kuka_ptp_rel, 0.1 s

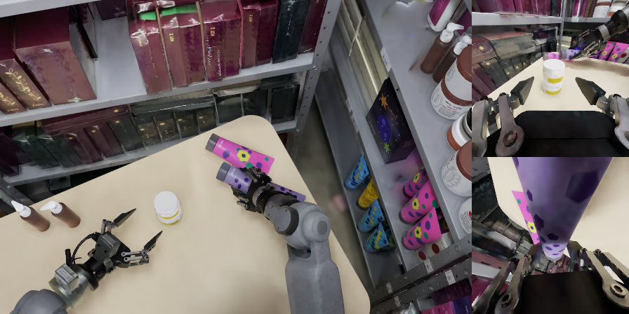R joints -58 91 30 113 119 24 70, 528 -93 60, 65 36 -67, -74 49 -46, 50. L joints 55 -18 16 -114 -50 -11 7, 436 135 99, 65 -71 -29, -74 -68 0, 84. Camera 109 -29 1181, 39 -5 -92, -14 -99 0

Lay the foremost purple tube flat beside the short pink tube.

R: PTP_REL {A1 -0.24, A2 -1.40, A3 -1.49, A4 -0.58, A5 1.89, A6 1.37, A7 -2.16}
R: GRIP(8.4)
L: GRIP(84.3)
